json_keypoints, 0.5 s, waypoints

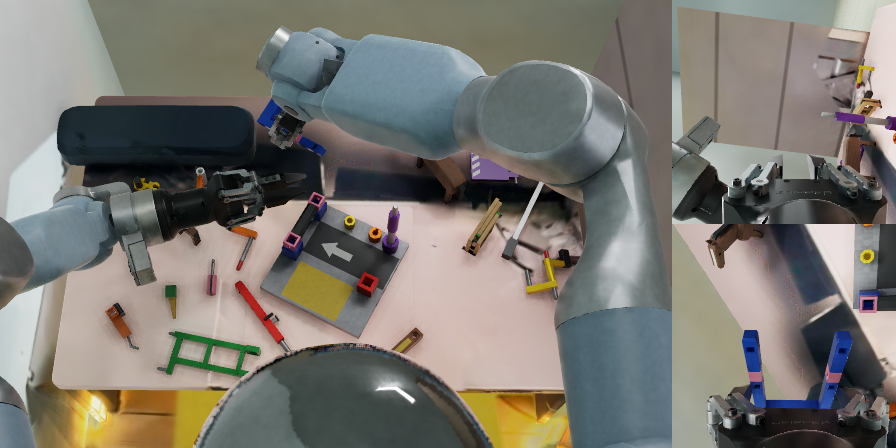R 702 -19 152, 43 4 -90, -72 62 -31, 88. L 553 -5 203, 15 -99 -2, -12 0 -99, 28. Camera 5 8 1215, 43 -5 -90, -11 -99 0
{"right": {"points": [650.3, -23.8, 260.4, 740.8, -52.3, 169.3, 663.6, 15.1, 135.4]}, "left": {"points": [534.9, 114.1, 205.8, 549.9, -4.5, 179.6, 555.8, -4.6, 227.3]}}

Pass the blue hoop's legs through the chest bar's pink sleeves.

{"right": {"points": [618.6, -114.2, 291.2, 628.3, -124.4, 167.4, 582.8, -76.6, 177.9]}, "left": {"points": [535.0, 114.0, 205.9, 549.9, -4.6, 179.1, 556.0, -4.7, 228.0]}}
